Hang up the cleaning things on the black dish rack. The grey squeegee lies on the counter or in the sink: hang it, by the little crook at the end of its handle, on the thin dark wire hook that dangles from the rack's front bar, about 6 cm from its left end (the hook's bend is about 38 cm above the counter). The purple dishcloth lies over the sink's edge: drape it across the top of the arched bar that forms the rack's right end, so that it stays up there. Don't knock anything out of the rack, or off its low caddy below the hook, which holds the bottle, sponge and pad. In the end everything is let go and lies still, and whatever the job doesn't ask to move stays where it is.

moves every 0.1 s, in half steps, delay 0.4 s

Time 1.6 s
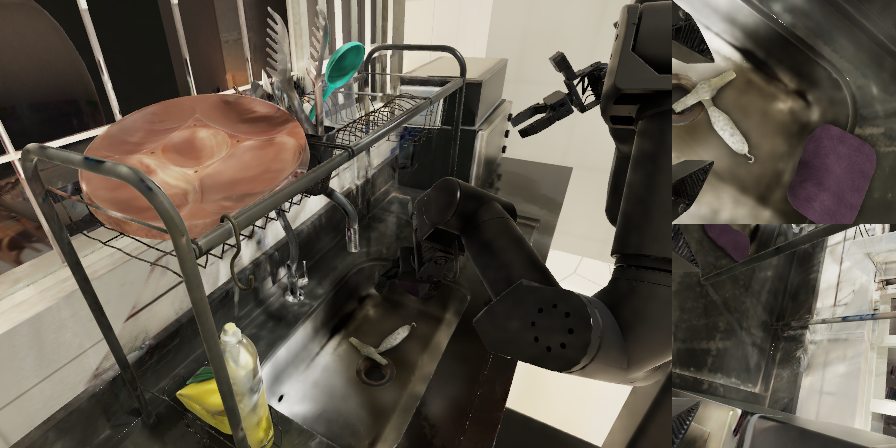C531 R621596529419557514519503598103e696575441 L530652422487590542598517495084e559577320

L492528517486536502495
L493528518487536501500
L495530519488536498495
L495530519489536500500
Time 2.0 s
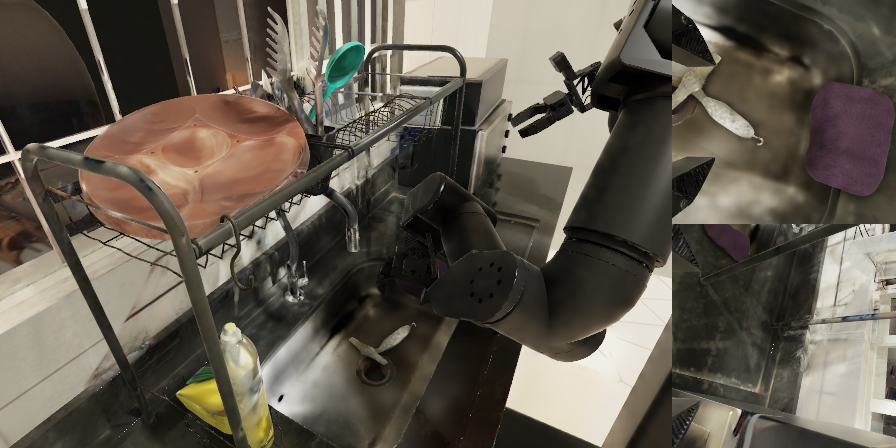C531 R621596529419557514519503598103e696575441 L532659425498594534594514468079e547574328

L495528519487536501495
L496526517489532500500
L494516516494522501500
L496514511494518501500
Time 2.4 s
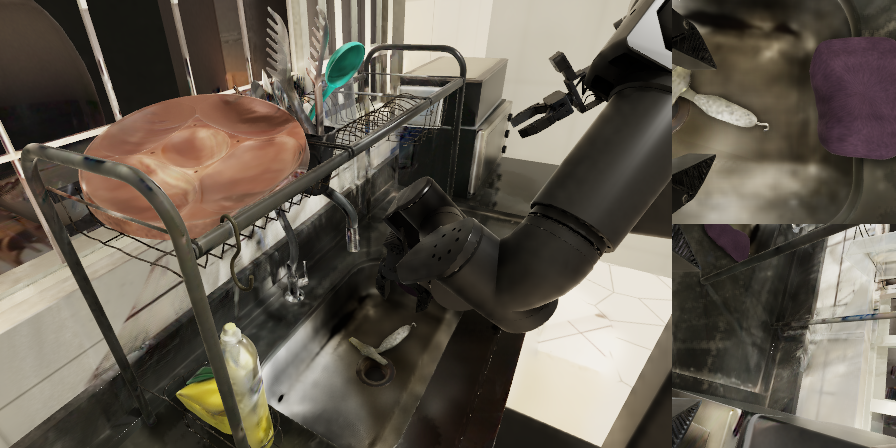C531 R621596529419557514519503598103e696575441 L532665428506597525582509444075e540571336

L500514511493516499500
L500514511496516500500
L498512510496516500500
L500508504496510500500
